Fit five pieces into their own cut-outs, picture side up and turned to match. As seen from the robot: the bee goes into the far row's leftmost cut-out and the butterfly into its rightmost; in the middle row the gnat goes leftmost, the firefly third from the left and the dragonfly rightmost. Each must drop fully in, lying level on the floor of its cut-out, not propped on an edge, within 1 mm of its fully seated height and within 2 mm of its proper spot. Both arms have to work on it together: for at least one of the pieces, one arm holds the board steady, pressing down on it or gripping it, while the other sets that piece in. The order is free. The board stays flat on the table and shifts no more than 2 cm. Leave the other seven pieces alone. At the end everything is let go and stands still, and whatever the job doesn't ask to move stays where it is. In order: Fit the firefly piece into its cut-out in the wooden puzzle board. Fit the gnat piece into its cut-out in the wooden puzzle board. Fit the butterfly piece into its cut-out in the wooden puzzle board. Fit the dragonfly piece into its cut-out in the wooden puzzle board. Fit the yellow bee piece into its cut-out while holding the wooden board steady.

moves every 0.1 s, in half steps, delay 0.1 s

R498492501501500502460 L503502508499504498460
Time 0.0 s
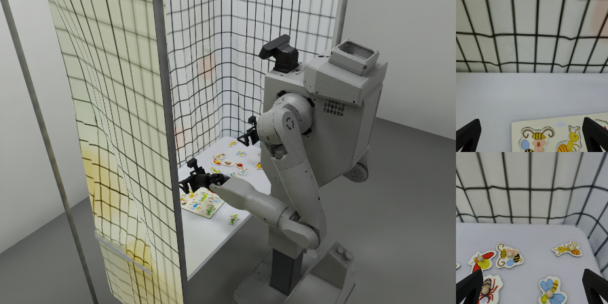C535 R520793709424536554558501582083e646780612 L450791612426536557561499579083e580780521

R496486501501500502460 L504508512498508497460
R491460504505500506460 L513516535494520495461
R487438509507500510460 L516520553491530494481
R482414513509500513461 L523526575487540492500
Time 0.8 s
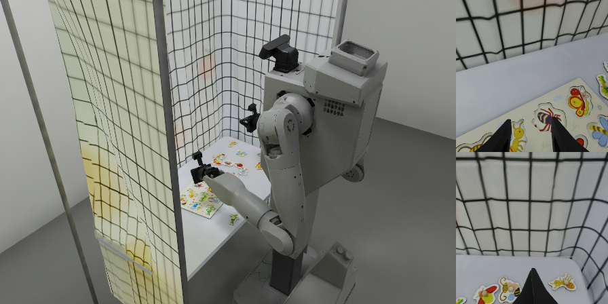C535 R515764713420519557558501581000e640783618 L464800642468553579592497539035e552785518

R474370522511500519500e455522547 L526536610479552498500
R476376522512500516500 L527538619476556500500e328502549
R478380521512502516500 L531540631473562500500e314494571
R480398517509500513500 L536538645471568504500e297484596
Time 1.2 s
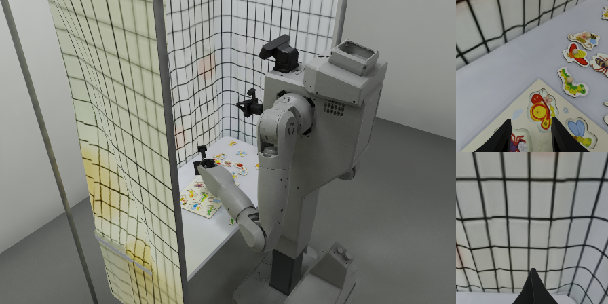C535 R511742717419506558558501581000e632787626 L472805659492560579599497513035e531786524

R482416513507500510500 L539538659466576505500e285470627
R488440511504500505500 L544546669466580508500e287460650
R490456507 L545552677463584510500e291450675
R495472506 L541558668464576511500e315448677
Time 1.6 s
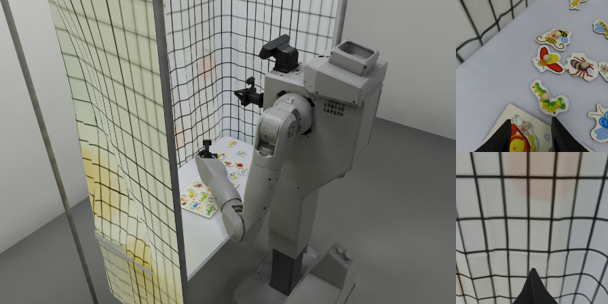C535 R509732719418502558558500582000e626789631 L478808673508565576600498492035e516785533

R495480504 L534562658467570512500e337446678
R498486501 L525560640471560511500e367452661
R498490501 L519552622477548512500e397458644
R498494501 L512540598483536510500e423464618
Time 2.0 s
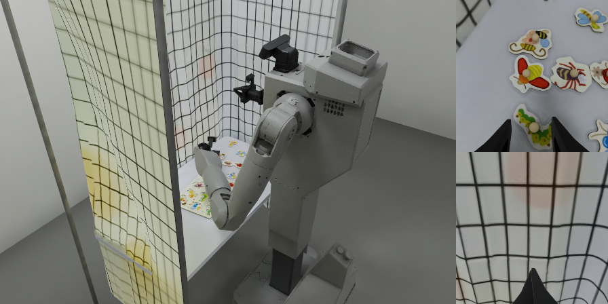C535 R508729719418502558558500582000e624789633 L484816688523573564595498469035e502781549

L500528572487524509500e449474589
L490516544492512506500e471484556
L484502519
L488500501
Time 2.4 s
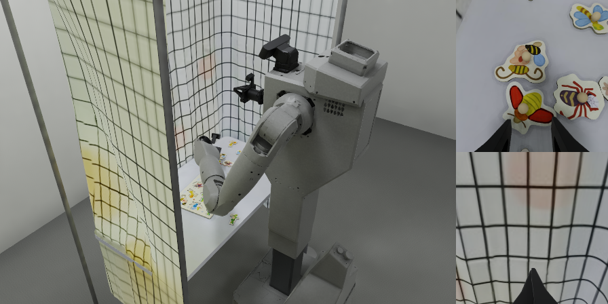C535 R508729719418502558558500582000e623789633 L485817697526576559592500460035e497779559

L490508493
L491508494
L491506494
L495502496
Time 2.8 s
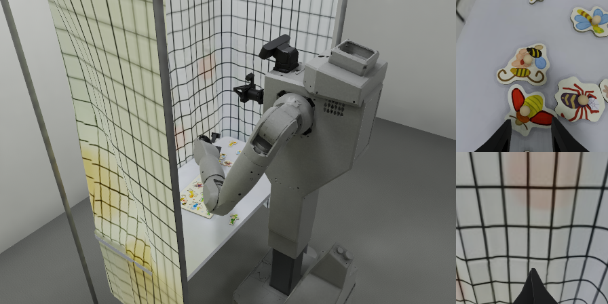C535 R508729719418502558558500582000e623789633 L484818696526577559592500461035e497779559

L496500498
hold
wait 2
L500504503
L498508504
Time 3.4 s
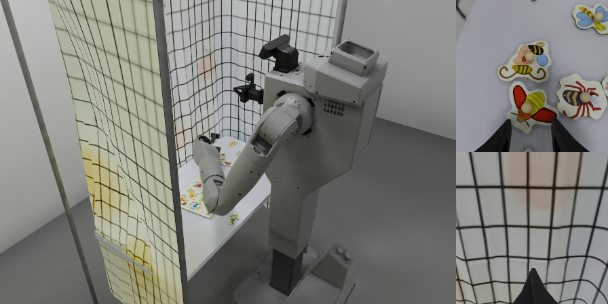C535 R508729719418502558558500582000e623789633 L484819696525577559592500461035e497779559

L498520511
L499528518
L503528520
L509522523
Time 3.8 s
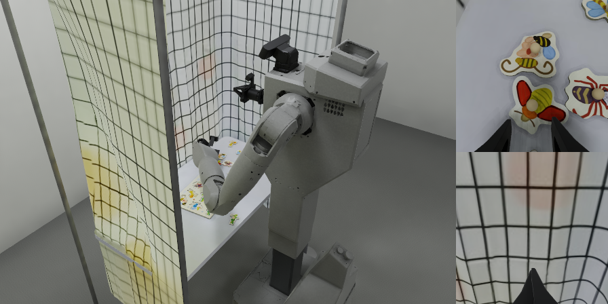C535 R508729719418502558558500582000e623789633 L482825697525577559592499462035e498779561

L507514520
L505512516
L504508512
L504506509
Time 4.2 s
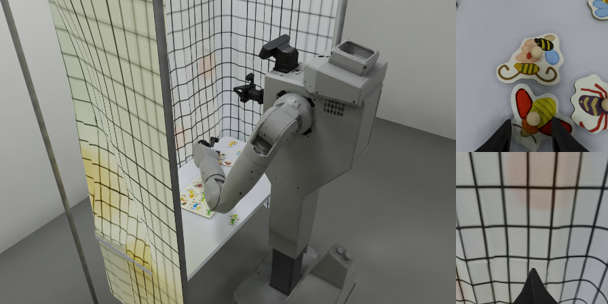C535 R508729719418502558558500582000e623789633 L483827700525577559592499462035e499779563

L506502508
L506502508
L505500506
L504500505
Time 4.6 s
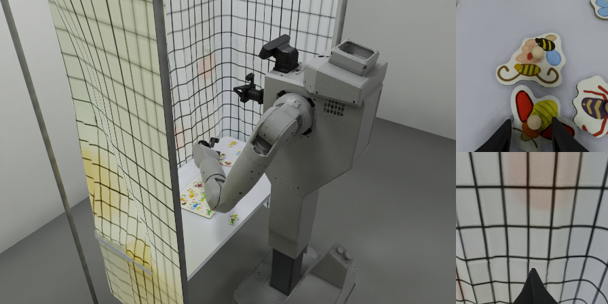C535 R508729719418502558558500582000e623789633 L483828700525577559592499462035e499779564

L504498505
L504498505
L504498505
hold
hold
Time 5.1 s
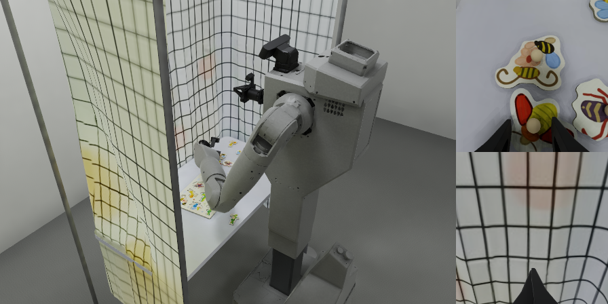C535 R508729719418502558558500582000e623789633 L483828701525577559592499461035e499779564

hold
hold
L499502498500500500465
L498500501500500500465
L500500500500500500479
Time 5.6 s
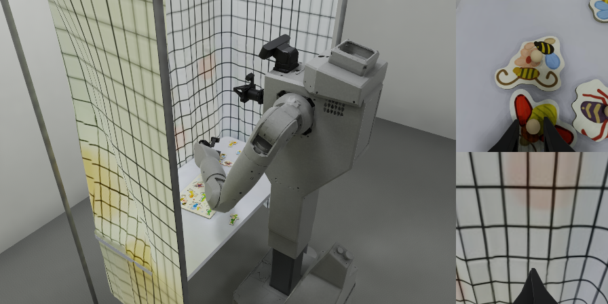C535 R508729719418502558558500582000e623789633 L483828701525577559592499461011e499779564

L500500500500500500490
L500500500500500500490
L500500500500500500490
L502492499
L500484500
L495470484500502500490
L492454469501504502490
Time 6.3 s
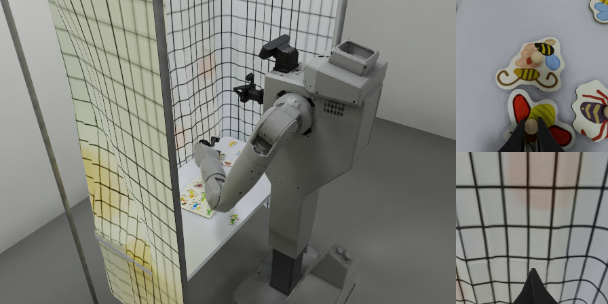C535 R508729719418502558558500582000e623789633 L485824700526576559592499460011e497779561

L485452439501508502490
L475462414500508500490
L470474394497510500490
L473484381497510500490
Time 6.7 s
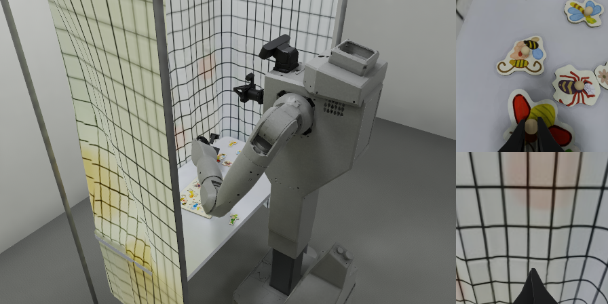C535 R508729719418502558558500582000e623789633 L481816688529576558589500455011e493777551

L476494372498512501490
L476500369500514500490
L475514370497512500490
L475520377497510500490
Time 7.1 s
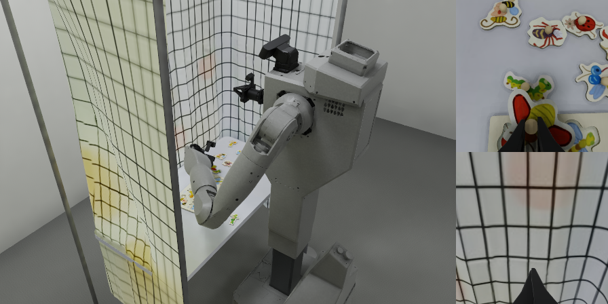C535 R508729719418502558558500582000e623789633 L477816662535576555584501446011e488772529

L485526402497508500490
L492528421
L493524443e513492456
L501516460500502497490
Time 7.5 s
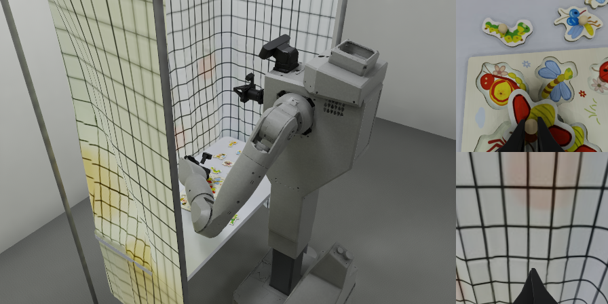C535 R508729719418502558558500582000e623789633 L474820649536577553583500444011e488769518

L504514472
L505512476
L502510479
L503508480
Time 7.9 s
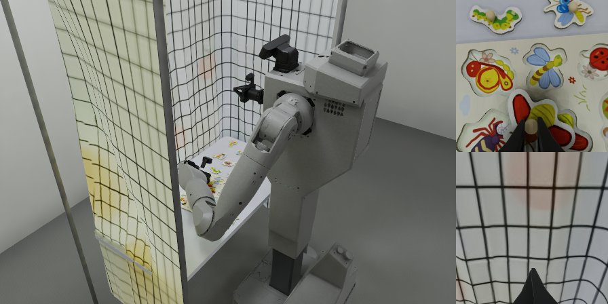C535 R508729719418502558558500582000e623789633 L475823645537577552582499443011e490769514

L504506485
L503504488
L505502489
L503502490
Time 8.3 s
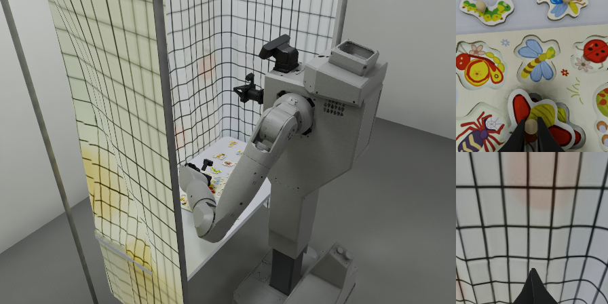C535 R508729719418502558558500582000e623789633 L476824643537577552582499443011e491768513

L501500494
L498498497
L496496498
L496496498
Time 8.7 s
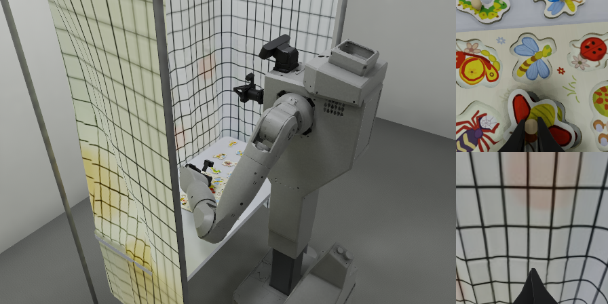C535 R508729719418502558558500582000e623789633 L477824642537577552582499443011e491768512

L498496497
hold
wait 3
L506504498
L511508495498500501490
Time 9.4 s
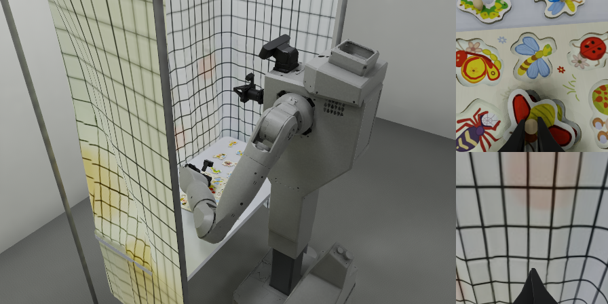C535 R508729719418502558558500582000e623789633 L477824642537576553582499443011e491768511

L514510492
L514510492497500502490
L511510492
L508508494
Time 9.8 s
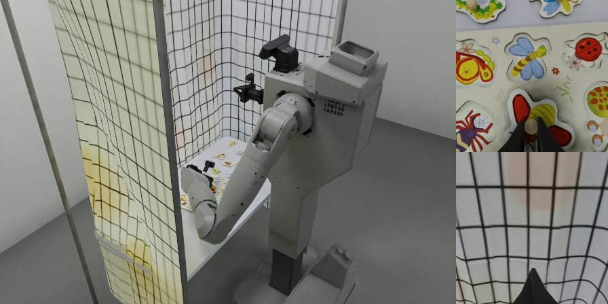C535 R508729719418502558558500582000e623789633 L479825641537577552582499443011e492768510

L502508496
L500510497
L499514498
L502512499
L502508499
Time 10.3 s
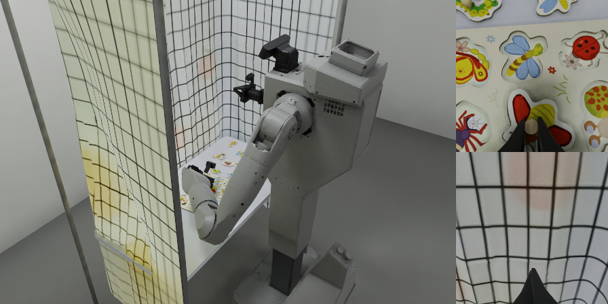C535 R508729719418502558558500582000e623789633 L479826641537577552582499443011e492768510

L502506499
L500506500
L502506499
L499506498
L500506497
L500506497
L499504498
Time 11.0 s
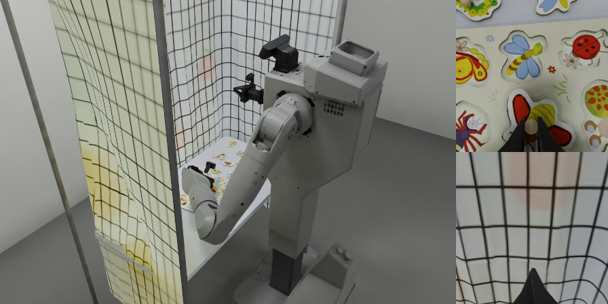C535 R508729719418502558558500582000e623789633 L479826641537577552582500443011e492768510

L500504500
hold
hold
L499504498
hold
L498502497
L496502495
L495502494
L495502494
L496502495
L498502497
L498502497
L498500497
L498502497
L498502497
L498502497
hold
hold
hold
L498500497
L496500498
L496500498
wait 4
L497500500500504500490
hold
hold
